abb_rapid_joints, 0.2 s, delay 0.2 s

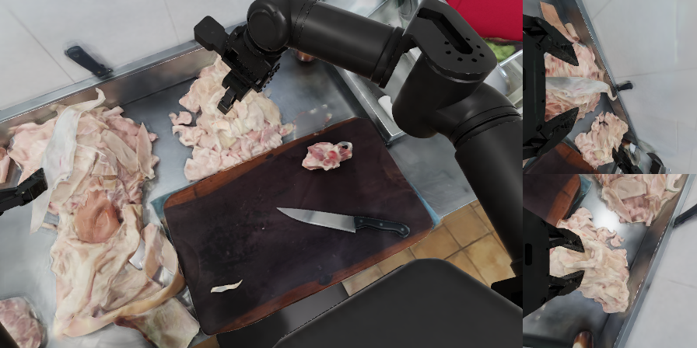R joints 93 -165 -96 -50 -100 66 -21, 620 -84 122, 32 12 -94, 45 -89 3, 47. L joints -27 35 8 -97 -6 57 -64, 601 378 216, 68 -42 -60, -54 -84 -2, 95. Camera 173 46 807, 32 -15 -94, -42 -91 0
T_ROB_R: MoveAbsJ [93.3,-165.1,-95.5,-49.8,-100.1,65.9,-20.9], vmax, fine, tool0;
T_ROB_R: g_MoveTo 47.1;
T_ROB_L: MoveAbsJ [-27.3,35.2,7.6,-97.2,-5.6,56.7,-63.7], vmax, fine, tool0;
T_ROB_L: g_MoveTo 94.6;

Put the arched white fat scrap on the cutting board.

T_ROB_R: MoveAbsJ [93.2,-165.4,-95.1,-49.3,-99.6,65.5,-20.4], vmax, fine, tool0;
T_ROB_R: g_MoveTo 46.4;
